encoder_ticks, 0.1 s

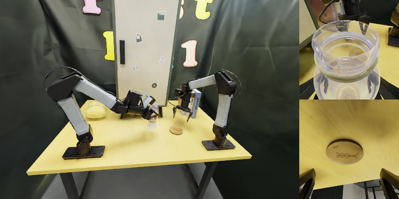R joints 31 98 69 -68 -20 63, 200 -212 86, -28 22 -93, -56 -83 -3, 97. L joints -73 77 37 19 -6 -2, 138 13 177, 37 -85 -37, -92 -40 -1, 60. Camera -511 150 557, 90 -15 -40, -13 -99 7
2403,3165,2831,1270,1825,2770,97,1221,2925,2465,2260,1979,2024,60

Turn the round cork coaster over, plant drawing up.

2357,3002,2773,1182,1934,2667,98,1195,3040,2567,2280,1954,2011,58
